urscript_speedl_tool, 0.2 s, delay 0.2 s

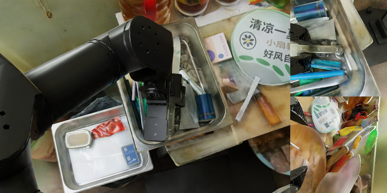R 682 479 273, -50 58 65, 80 2 60, 92. L 77 726 192, 21 98 -2, -97 21 9, 23. Camera 757, 1 96 28, 100 -1 0

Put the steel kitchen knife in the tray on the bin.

speedl(in_tool([0.000, 0.000, 0.000, 0.00, 0.00, 0.00]), a=5) # right
rq_move(0) # right
speedl(in_tool([0.000, -0.009, -0.047, 0.00, 0.00, 0.00]), a=5) # left
rq_move(255) # left
